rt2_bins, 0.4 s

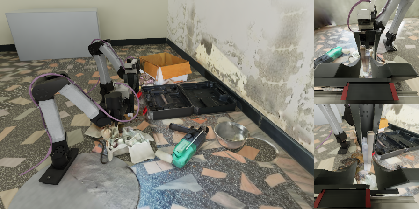R 237 -8 196, -2 100 0, 100 2 0, 56. L 245 23 237, 1 -100 0, -100 -1 -1, 30. Camera 523 -958 729, -12 87 -48, 99 13 0

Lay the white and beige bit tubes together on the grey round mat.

0 128 137 128 128 129 127 88 128 128 128 128 128 128 255
